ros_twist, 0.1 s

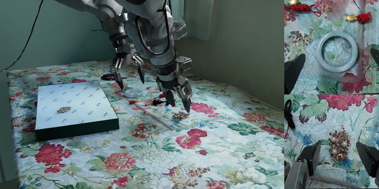R 645 -118 32, 41 13 -90, 29 -96 -1, 57. L 598 114 30, 11 -41 -90, -97 -26 0, 92. Camera 219 -740 367, 41 84 -37, 90 -44 0

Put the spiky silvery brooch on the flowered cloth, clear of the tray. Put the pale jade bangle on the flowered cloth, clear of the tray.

right_twist: {linear: {x: 0.001, y: 0.000, z: -0.030}, angular: {x: 0.00, y: 0.00, z: 0.00}}
right_gripper: {position: 0.057}
left_twist: {linear: {x: 0.003, y: -0.001, z: -0.027}, angular: {x: 0.00, y: 0.00, z: 0.00}}
left_gripper: {position: 0.092}
